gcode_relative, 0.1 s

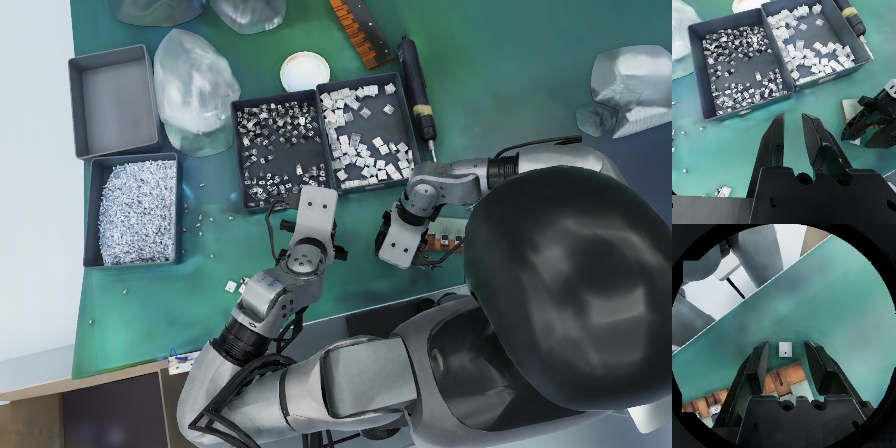R 164 37 12, -41 31 -86, 59 81 0, 40. L 231 145 94, 64 -27 -72, -38 -93 0, 19. Camera 38 160 756, 26 -5 -96, -19 -98 0

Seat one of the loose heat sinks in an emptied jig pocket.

T1 G91 G1 X-0.1 Y0.5 Z0.2 A0.0 B0.0 C0.0 S5.0
T2 G91 G1 X0.0 Y0.0 Z0.0 A0.0 B0.0 C0.0 S24.6
